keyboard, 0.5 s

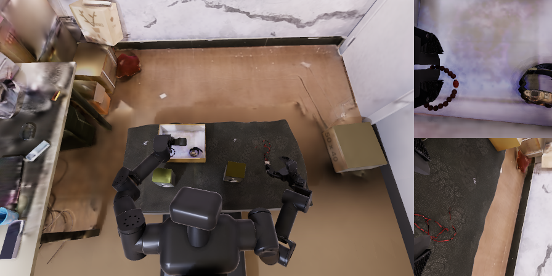R 403 1263 329, -35 58 73, 90 -1 44, 82. L -242 1377 439, -1 99 12, 3 12 -99, 6. Camera 1437, 1 94 35, 100 -1 0

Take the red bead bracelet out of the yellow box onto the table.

L> r90 w1 x6
